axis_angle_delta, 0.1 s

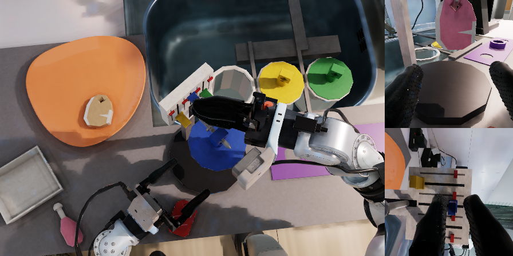R 325 -18 272, 55 83 -11, 6 9 99, 19. L 262 26 77, 44 -90 4, -90 -44 0, 69. Camera 163 45 803, 25 -7 -97, -28 -96 0

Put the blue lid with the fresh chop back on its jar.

right position: -0.6 -1.1 0.0; rotation: 0.11 0.99 -0.02 1.0; gripper: 5.0
left position: 0.0 0.0 0.0; gripper: 7.0
